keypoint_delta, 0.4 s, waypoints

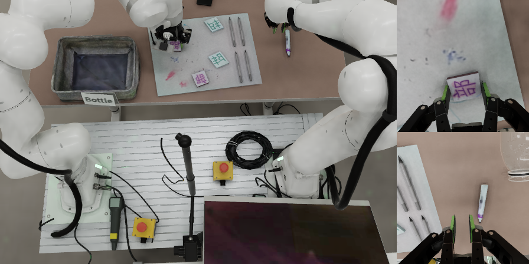R 293 1067 737, 1 100 0, 100 -1 4, 27. L -98 1140 722, 0 100 -1, -99 0 17, 57. Camera 1155, 0 95 30, 100 0 0

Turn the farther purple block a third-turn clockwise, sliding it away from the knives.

R500500500 L499498501492500501509500498
